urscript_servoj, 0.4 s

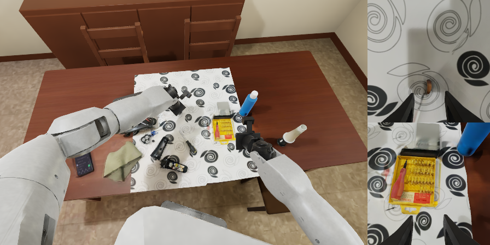R joints -10 -34 47 96 -49 -36 -24, 526 -80 141, 59 26 -77, 40 -92 0, 34. L joints 35 34 -64 -58 42 47 12, 620 258 35, 20 -11 -97, -52 -85 -1, 35. Torso joints -41. Base. Head 17 63. Camera 139 76 920, 43 13 -89, 30 -95 0
servoj([-0.1783, -0.5859, 0.8286, 1.6806, -0.8516, -0.6282, -0.4204]) # right
rq_move(158) # right
servoj([0.6191, 0.5968, -1.1105, -1.0045, 0.7320, 0.8134, 0.2047]) # left
rq_move(157) # left
set_torso([-0.041])
set_base([0.000, 0.000, 0.0000])
set_head([0.3026, 1.1034])

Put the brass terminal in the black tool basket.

servoj([0.6191, 0.5876, -1.1105, -0.9777, 0.7320, 0.7933, 0.2047]) # left
rq_move(153) # left
set_base([0.000, 0.000, 0.0001])
